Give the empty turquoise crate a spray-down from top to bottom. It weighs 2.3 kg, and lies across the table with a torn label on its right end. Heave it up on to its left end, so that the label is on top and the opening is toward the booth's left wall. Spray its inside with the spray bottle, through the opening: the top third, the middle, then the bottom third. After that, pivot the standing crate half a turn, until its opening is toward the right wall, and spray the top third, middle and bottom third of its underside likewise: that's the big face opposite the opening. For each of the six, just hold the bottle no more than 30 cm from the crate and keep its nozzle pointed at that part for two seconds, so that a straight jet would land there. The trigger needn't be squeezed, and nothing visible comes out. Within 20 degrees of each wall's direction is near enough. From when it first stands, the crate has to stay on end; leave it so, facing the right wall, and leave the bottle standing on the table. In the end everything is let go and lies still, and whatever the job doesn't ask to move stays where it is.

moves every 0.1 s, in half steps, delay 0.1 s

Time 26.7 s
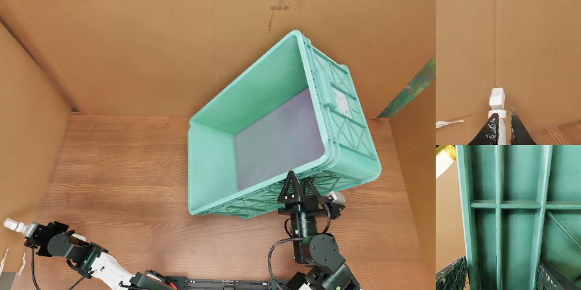C564 R542662308499493600581559505046 L347720288407506537537497593000

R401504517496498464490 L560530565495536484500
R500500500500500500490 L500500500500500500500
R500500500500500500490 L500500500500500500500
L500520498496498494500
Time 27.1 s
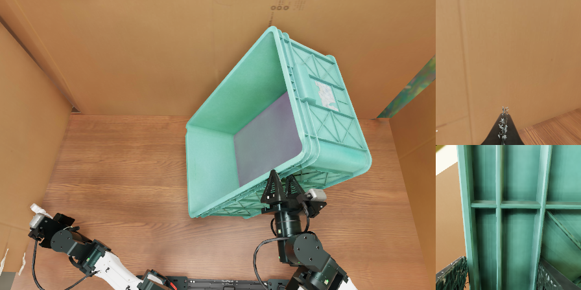C564 R538659307498492600583555506046 L352713293411501546546496589000

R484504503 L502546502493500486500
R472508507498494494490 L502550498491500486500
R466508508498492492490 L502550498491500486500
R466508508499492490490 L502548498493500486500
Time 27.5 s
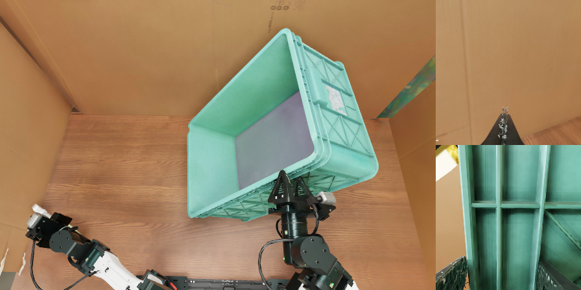C564 R540659307501492600582557503046 L352713293411501546546496589000

R466508508499490490490 L502548498491500486500
R466508510497490490490 L502542498493500488500
R468510510498492492490 L502534500496500492500
R472510509498494494490 L502530500496500494500
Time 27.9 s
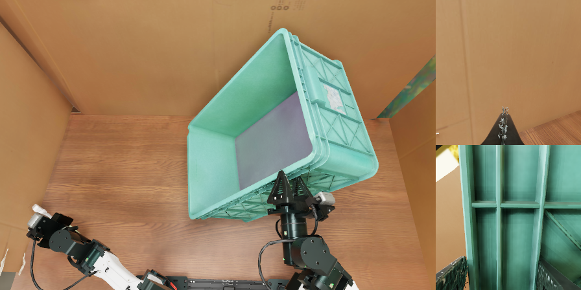C564 R539659307500492600583555505046 L352716293411504546546496589000

R476512509498494496490 L502530498496500494500
R482512509496496498490 L502520498
R484514509 L500512500
R486514509 L500506502
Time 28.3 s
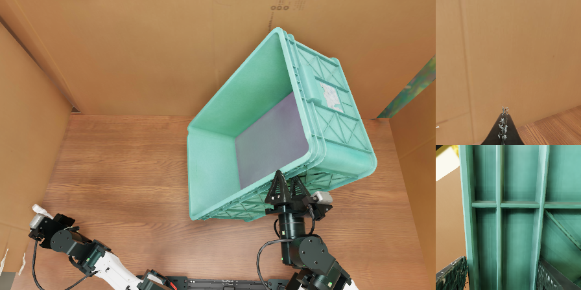C564 R537658307499491600584554506046 L352719293411507546546497589000

R488514507 L500504500
R488514507
R488514507
R488514507
R488514507
R488514505
R488514505
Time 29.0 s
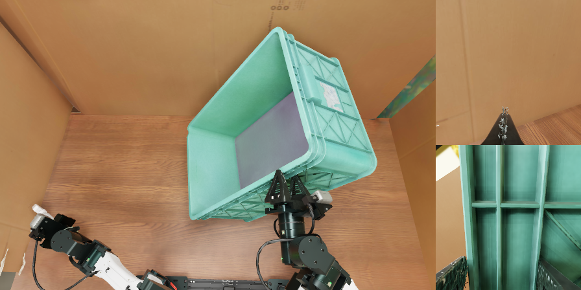C564 R538658307499491600584554505046 L352719293411507546546497589000

R488512505
R488512505
R490510505
R480508501500496498490 L498506502498500494540
R468508498500498494490 L496508502493500486540
R446508495499500488490 L494506504489500479540
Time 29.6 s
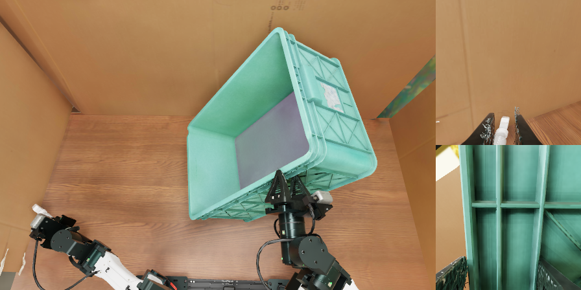C564 R537658307500492600584554505046 L352724293412515545545497589040

R428506494499502484490 L488486509489502479540
R411508493499502478490 L485466511491502482540
R403510493499504476490 L483466511491502482527
R420512494499504478490 L485466511493502488512
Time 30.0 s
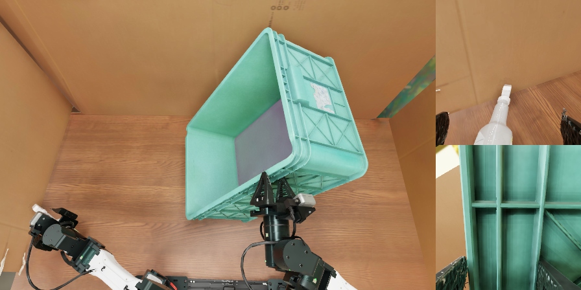C564 R524658305501491600588547503046 L352729293418539542545498589093

R420514496499504476490 L485468511493502488500
R414520497497506474490 L487474511493502484500
R426520498497506476490 L485472511495502488500
R422524498497506472490 L483470513495504486500
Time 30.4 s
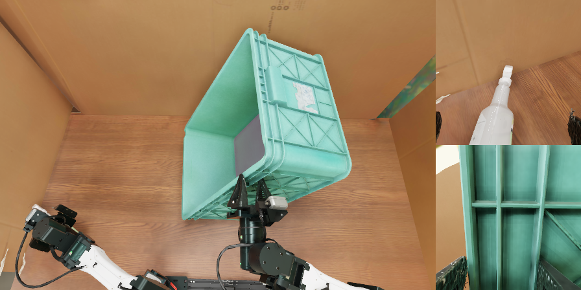C564 R512658304502490599591541502046 L351731294424551539545499589095

R416530499494506470490 L483474513491504482500
R428530502495508472490 L483472513495502488500
R426534502494508470490 L481474511493502488500
R424536504492512470490 L483480511491502482500
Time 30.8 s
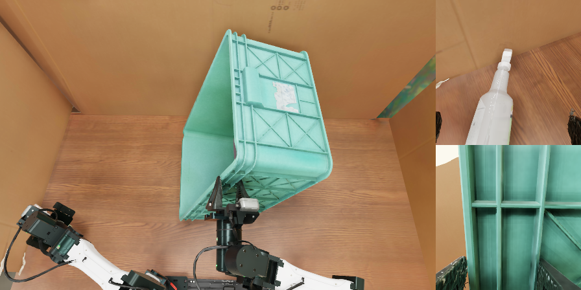C564 R500659303501490599595532502046 L351733294433565535545499589095

R442534507493514474490 L481476511495502488500
R442540507491514472490 L479478513493504486500
R442544507491516472490 L481482511491504480500
R440548509491518472490 L477486513489504477500
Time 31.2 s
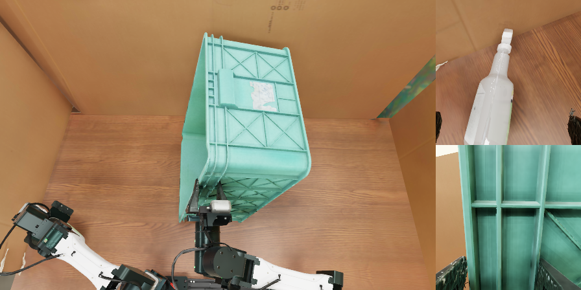C564 R487661303500490599597523502046 L351735295445578529546500589095

R440552509488520471490 L475488513487502475500
R468546510489520477490 L477482513493502486500
R479546511487522479490 L475478513500502496500
R491542513487524481490 L482478509500502498500
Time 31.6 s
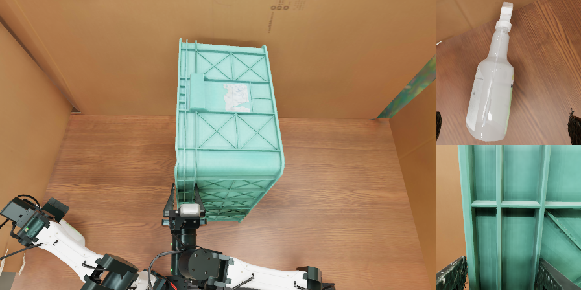C564 R473665301497490599599511504046 L349737296457588522547500588095

R499536518487526485490 L482480509500502496500
R517532517487528489490 L482482509
R523532519485528491490 L482482509
R527530519485528491490 L486480507504502506500
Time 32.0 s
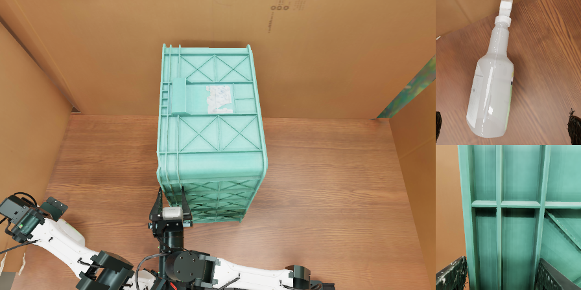C564 R467668301496490599600506504046 L349737296461590520547500588095

R525532519485528489490 L486478505504502506500
R523536517487528489490 L486480505504502506500
R523536517487528489490 L486480505504500506500
R521542517487526485490 L490484505
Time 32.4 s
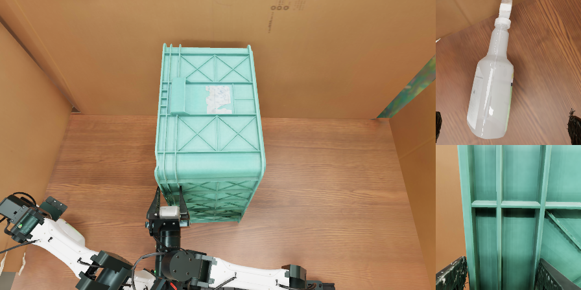C564 R465668301498490600600506502046 L348736297460589521547500588095

R519544517487524483490 L492490502
R517548515487522483490 L496496502
R517548515487522483490
R517548517487522483490
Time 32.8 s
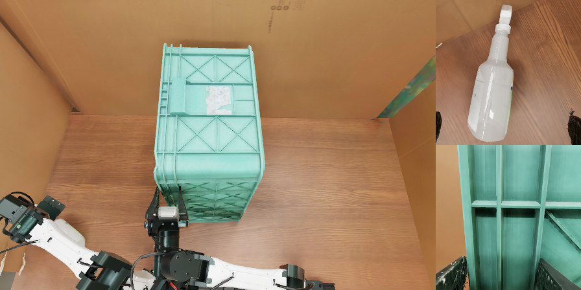C564 R465668301498490600600506502046 L347735297459588522547500588095

R519548517487522483490
R519546517487522483490
R517548517487522483490
R519548517487522483490
R517546515487522483490
R517546515487522485490
R514542503487518487535 L492512502496502500489
R510540491487516489535 L484524507492502498489
R511540485485516489528 L473548511486504499494
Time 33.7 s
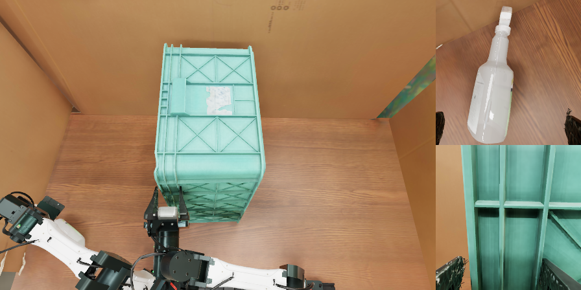C564 R464668301497490599600504503079 L346736297459589522548500588085

R519538487485518491500 L465564514480504499500
R523542473485518491500 L460574510474506499500
R524544453486516493500 L460576510470506500500
R534574456483510481500 L461570514470508502500
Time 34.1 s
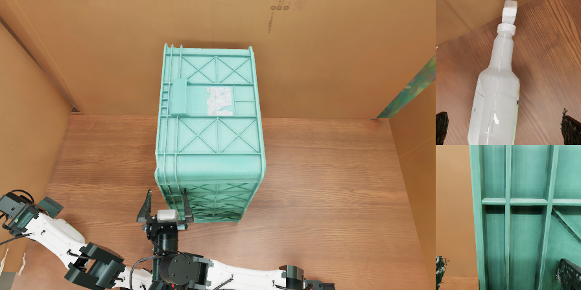C564 R464670296496491600600507505080 L338750300462592513549508587085

R545598472480506469500 L461566516470508504500
R565600488481502485500 L463562514472508503500
R580580494485498513500 L463560512472508503500
R568558494489498521500 L472544507476506503500
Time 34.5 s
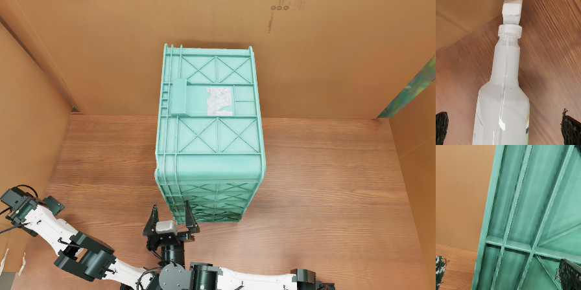C564 R467684294489500599599488511080 L333760303463593505552516584085

R556568499489496513460 L472542507478506503500
R550586501488496501460 L473542511478506505500
R546588504490498495460 L475542511478506503500
R544586506492500492466 L482540509480506501500
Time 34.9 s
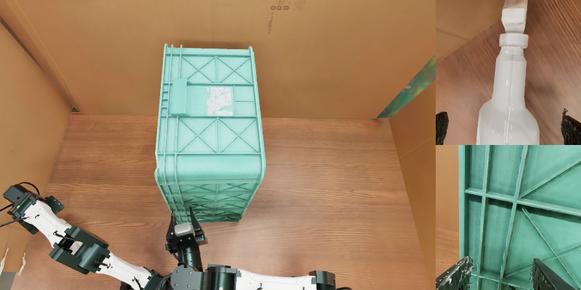C564 R471694292477506597597494523029 L327768304463593498554523581085

R544590508493500488478 L484530507482504503500
R544588508495502484500 L490522503484504503500
R538590506497504482500 L496514502486504503500
R536590506499504482500 L500506502490502501500
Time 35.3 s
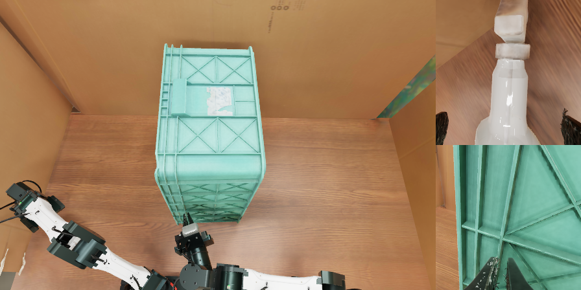C564 R472707292468512594594491533003 L325772305463593494555527579085

R534588506501506480500 L502502502492502502500
R532590508503506478500 L504500500492502502500
R530592506505508476500 L506504500492502500500
R530592508506510472500 L506504500492502500500
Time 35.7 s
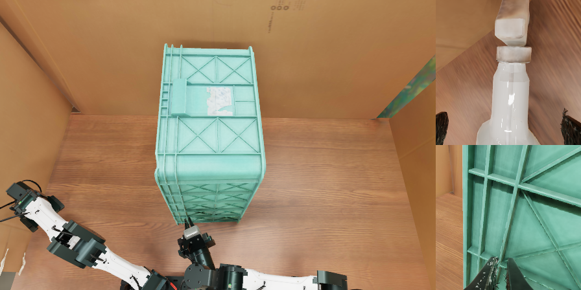C564 R471720291462515591591489540003 L324772305462592493555529579085

R526598509508510468500 L506504500494502500500
R521610509510512463500 L506504500
R523610509510512461500 L504504498
R521612509510512461500 L504506496
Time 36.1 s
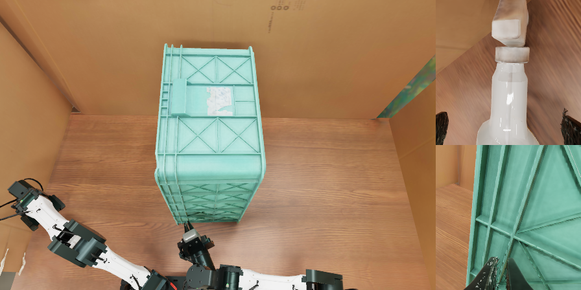C564 R469733291460516590588482543003 L325772306461592491555531578085

R518606507510512465500 L504504498
R518604507510514465500 L502504498
R515604509510514467500 L502504498
R509602510510514471500 L502504498
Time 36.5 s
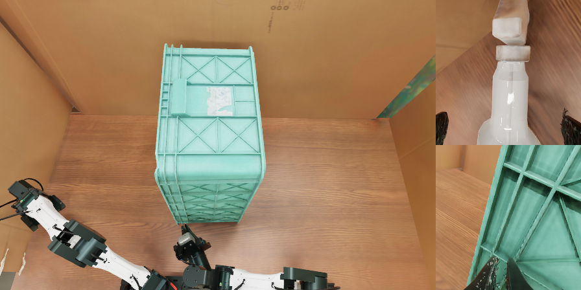C564 R465744291459517590586476544003 L325772305461592491555531578085

R509598510508514472500 L502504498
R506592508507514474500 L502504498
R502574508507514480500 L502504500
R498556508507514486500 L502504500
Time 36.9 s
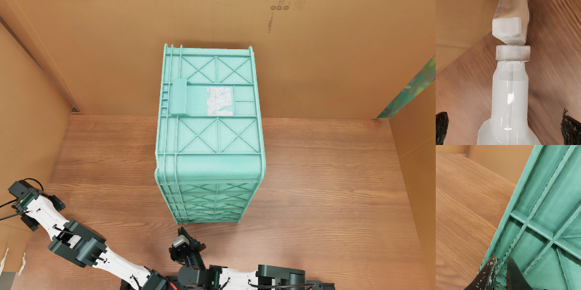C564 R460759291459520589584470546003 L325772305461592491555531577085

R500540508507516488500 L502504500
R506530508509516489500
R512524507510516491500
R516524507507516490500
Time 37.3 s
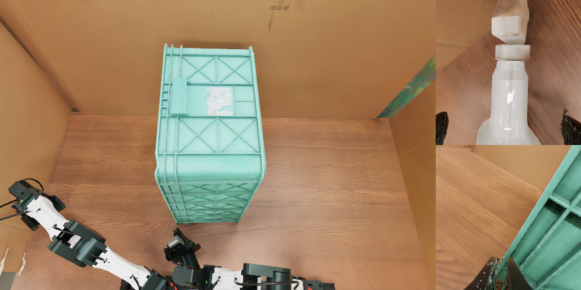C564 R455764292458520588584471546003 L325772305462592491555531577085

R518522505507516488500
R516520505507516490500
R518522505507516490500
R520524505507514490500
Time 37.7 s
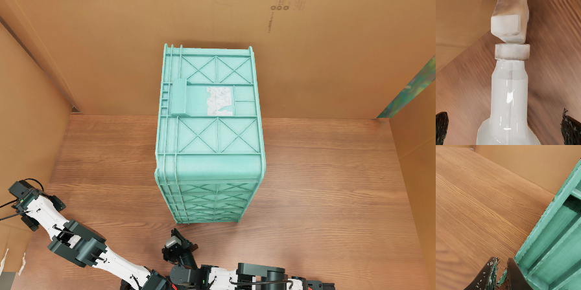C564 R452767292457521588583470547003 L325773305462592491555531577085

R520518505508514492500
R524514507507516490500
R528510506507516490500
R530508506507518490500
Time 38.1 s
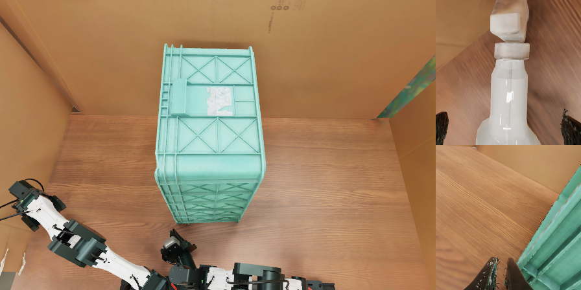C564 R451767291456521588583471548003 L325773305462592491555531577085

R532510506507518490500
R532510506507518490500
R532508508507518490500
R530506508508516492500
R526504509508514494500
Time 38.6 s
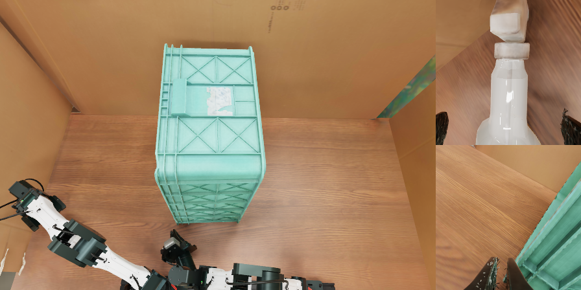C564 R453768292460520589584468545003 L325773305462592491555531577085

R522504507506510494500
R516502505504508496500
R512502503
R506502502
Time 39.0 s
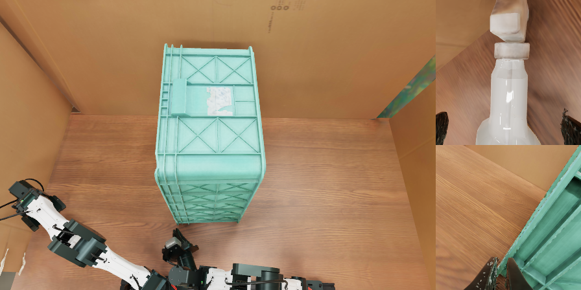C564 R455768292464519591585466540003 L325773305462592491555531577085

hold
hold
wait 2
L492516498
L486532499
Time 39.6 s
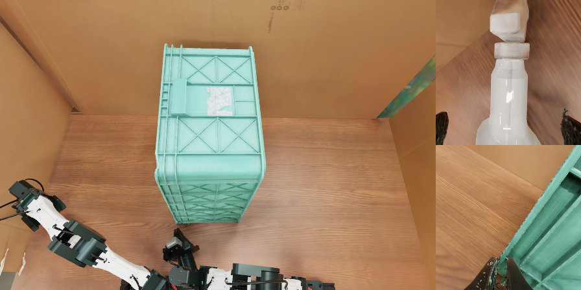C564 R455768292465519592585465540003 L325773305462592491555531577085

L482548497
L481558491
L481560489
L479556489
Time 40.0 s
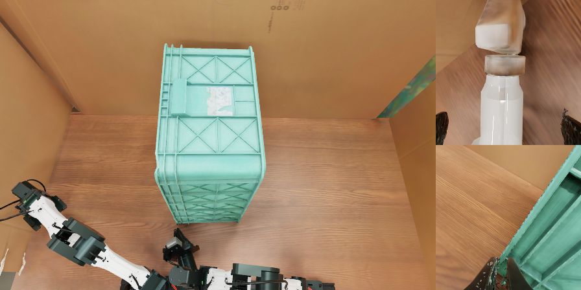C564 R455768292465519592585465540003 L323780307461592492556531577085

L479546487
L481540483
L485524485
L489512487
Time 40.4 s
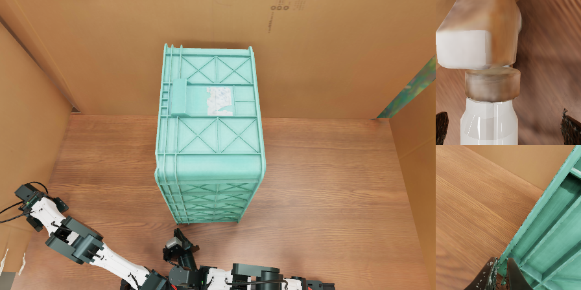C564 R455768292465519592585465540003 L321786307462592491556531577085

L491506488500498498460
L491506488500498500460
L491504488500498500460
L494504492500500500460
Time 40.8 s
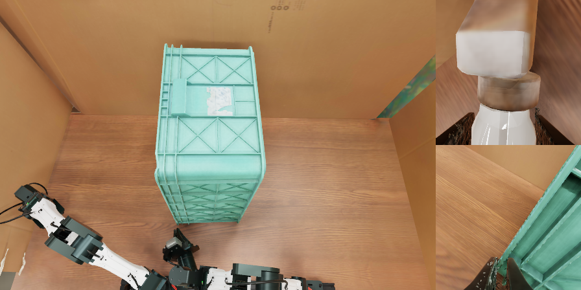C564 R455769292464519591585465540003 L320786306462592491556530577044

L494504492500500500460
L496504494500500500460
L496504494498500500460
L496492498502500504490
L498482500504502508490
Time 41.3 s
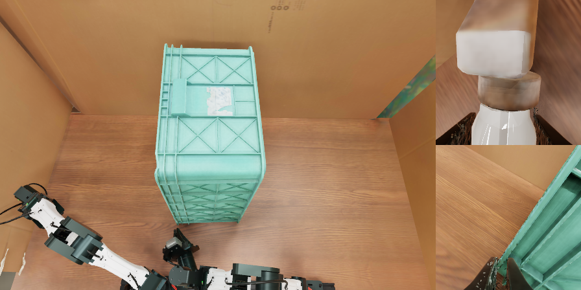C564 R455769292464519591585465540003 L320786306461592492556530577043

L502462508511506515490
L511442515515510519490
L522418529519518525490
L528392541526524529490
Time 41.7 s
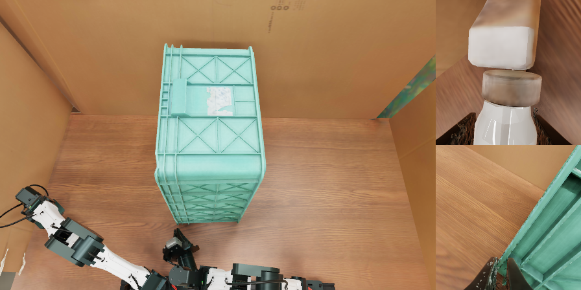C564 R455769292464519591585465540003 L320785307454589499556530577043

L533374554530526534490
L536364566534528536490
L542360580536532536490
L549360586538534536490
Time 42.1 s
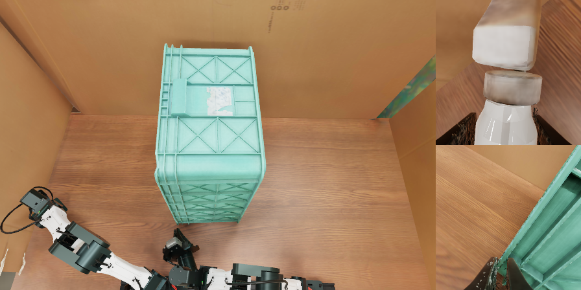C564 R455769292464519591585465540003 L325775315443579520562526574043

L551362585538536536490
L553364583538536534490
L557366583538536532490
L559364585540536532490
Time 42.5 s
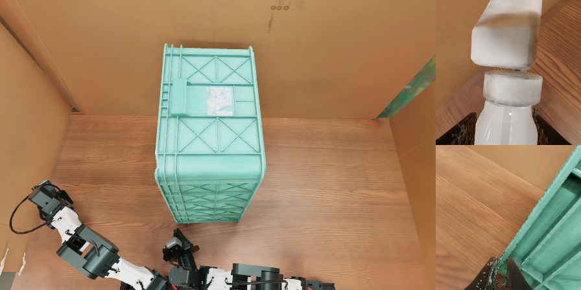C564 R455769292464519591585465540003 L330767324438568539569523569043

L543378564531528526490
L547378564533528524490
L550374567537530526490
L558366577544536528490
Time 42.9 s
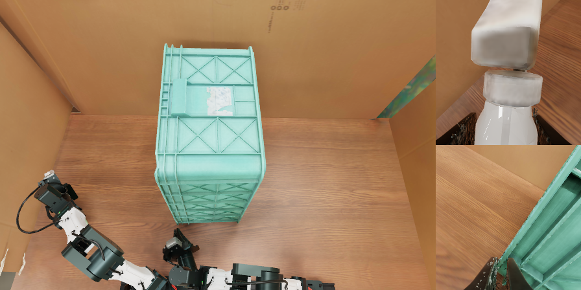C564 R455769292464519591585465540003 L335761332440557555575519563043

L551378563535528522490
L555376561537530520490
L557374563543532520490
L564368573549536521490
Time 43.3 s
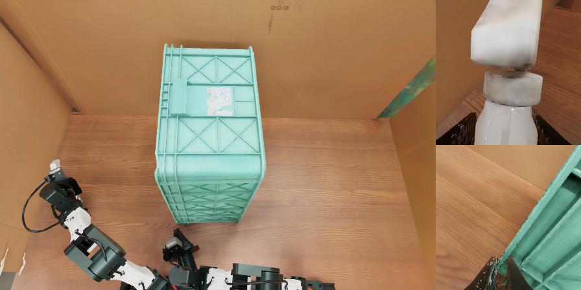C564 R455769292464519591585465540003 L340756341445545570582516555043

L570374574551540517490
L574388574549542513490
L574406568549542509490
L572428564544544504490
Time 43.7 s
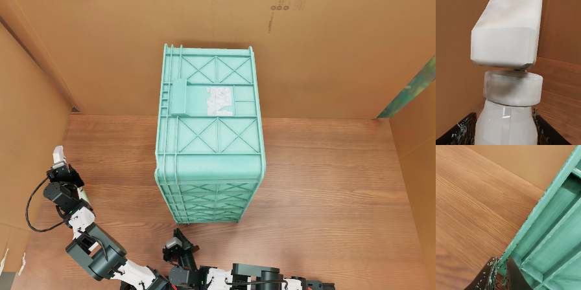C564 R455769292464519591585465540003 L347743350455520587589513544043

L569452560542546498490
L569458554540546496490
L567454549540546494490
L564450545540546494490
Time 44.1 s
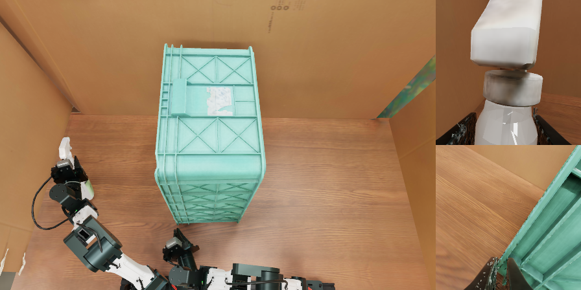C564 R455769292464519591585465540003 L352744357472502596596505528043

L560448541542546492490
L552446537540546492490
L540452532530534494490
L531464524520524497490
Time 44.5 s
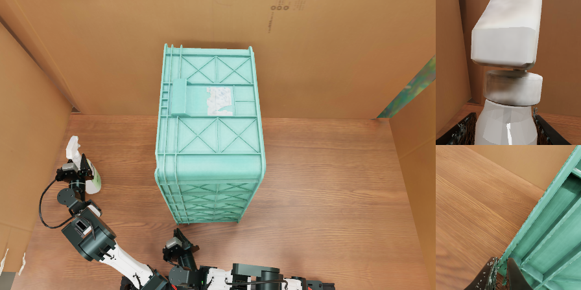C564 R455769292464519591585465540003 L358745361490485598599498510043

L525468519512514499490
L519476517510510499490
L517484517508510500490
L517490517506508500490
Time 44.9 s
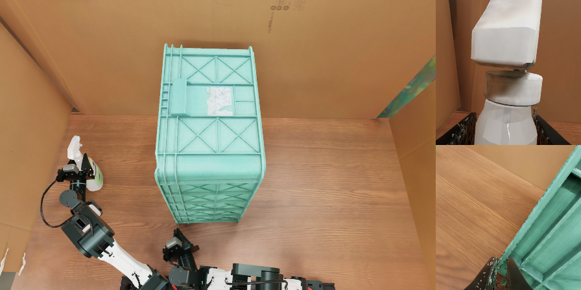C564 R455769292464519591585465540003 L358745361492482598600498508043

L515496517504508498490
L515498517502506498490
L515502517502506498490
L515508517502506498490
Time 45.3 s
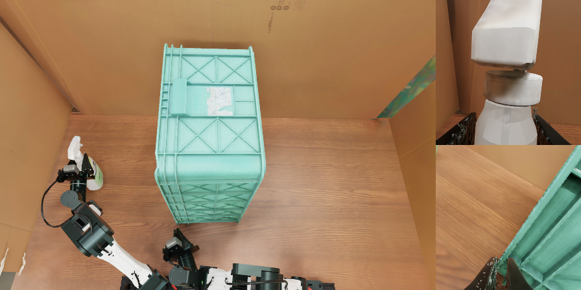C564 R455769292464519591585465540003 L359745361493480598600499507043

L515512517500506498490
L513512517500506496490
L513512517498506496490
L513512517498506496490
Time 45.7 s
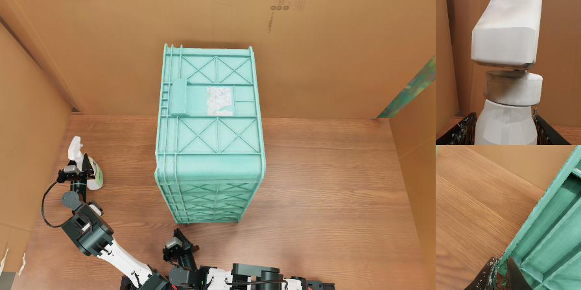C564 R455769292464519591585465540003 L359745361493479598600500507043

L515512517498506496490
L515512517498506496490
L513512517498506494490
L513512515496506496490
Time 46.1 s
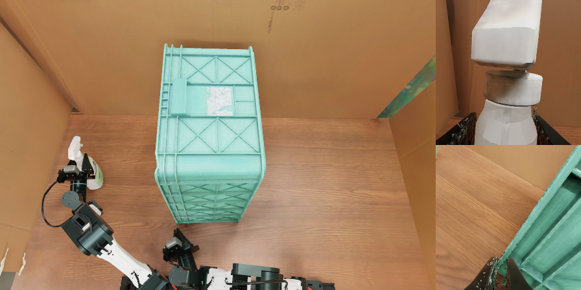C564 R455769292464519591585465540003 L359745362494478597600500506043

L513512511496504496490
L513510509498504496490
L512508507
L510510507498504496490
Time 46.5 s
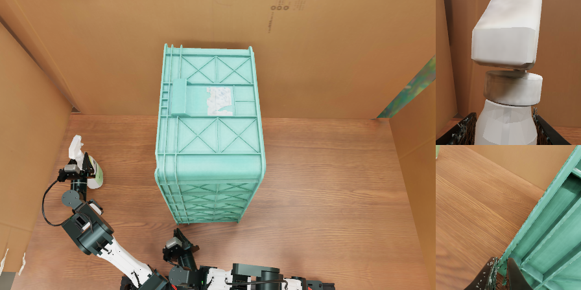C564 R455769292464519591585465540003 L359745362494478597600500506042

L510510507496504494490
L508510506498502496490
L508508504
L506508502
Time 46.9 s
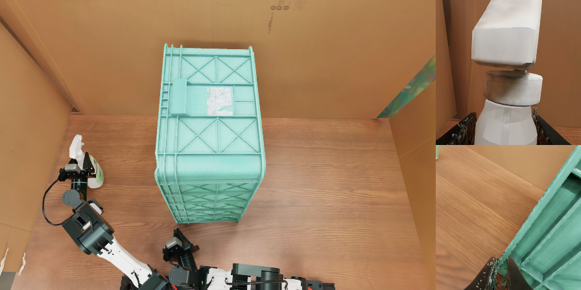C564 R455769292464519591585465540003 L360745363495479598600501505042

L506510502498502494490
L504510502498502494490
L504508500
L504508500
L504508500
L504496498498502496540
L504486496498502496540
L503474486500502498540
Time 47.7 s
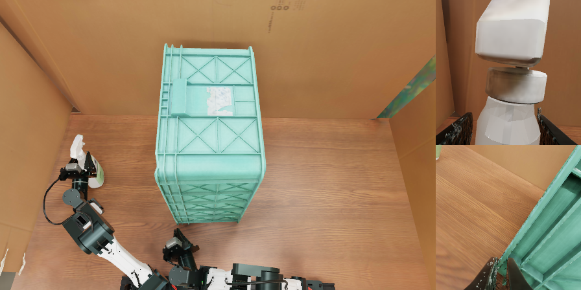C564 R455769292464519591585465540003 L360748364495482598600495504082

L503454474504500506516
L498450458502494508511
L491440446501488512500
L480424423499480516500
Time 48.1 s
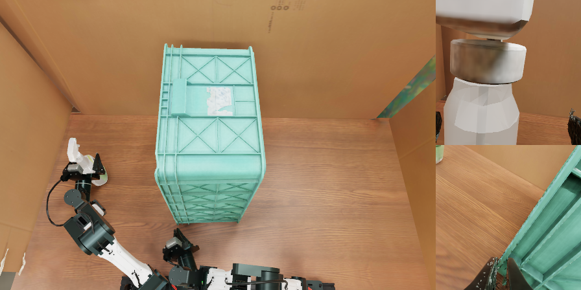C564 R455769292464519591585465540003 L364753361495491599599486504095

L475396407501472524500
L470394420505474528500
L474396427506464530500
L480408427500454528500
